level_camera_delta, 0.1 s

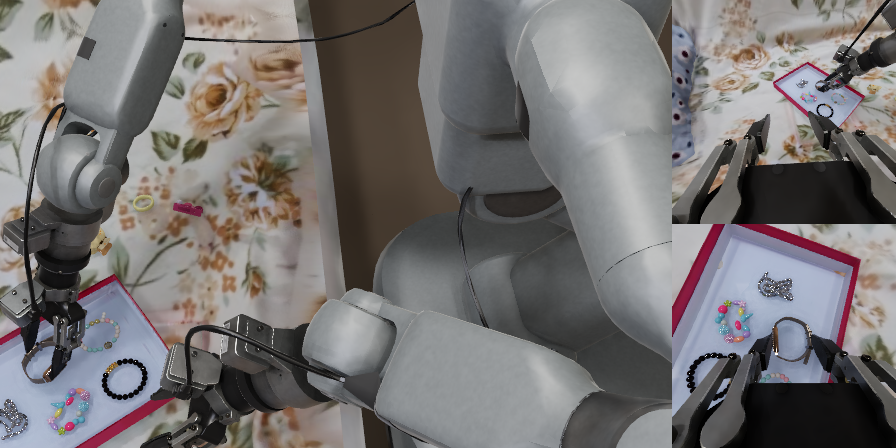R -400 1119 563, -30 88 -37, -78 0 62, 55. L -197 926 390, -72 70 4, 5 0 100, 52. Camera 1146, 0 82 58, 100 0 0

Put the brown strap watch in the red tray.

R500500500500499500513 L500500500500500500501
